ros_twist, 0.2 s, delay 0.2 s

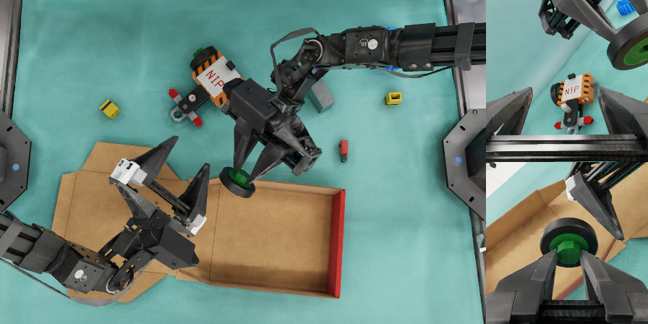R -33 -7 143, -64 47 -61, 69 70 -19, 22. L -9 78 143, 84 -54 -6, -45 -62 -64, 66. Camera -160 13 786, 22 -2 -98, -1 -100 2

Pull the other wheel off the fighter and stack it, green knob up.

right_twist: {linear: {x: -0.106, y: -0.076, z: -0.049}, angular: {x: -0.38, y: -0.62, z: 0.12}}
right_gripper: {position: 0.000}
left_twist: {linear: {x: 0.066, y: -0.005, z: -0.034}, angular: {x: 0.29, y: 0.63, z: 0.21}}
left_gripper: {position: 0.066}
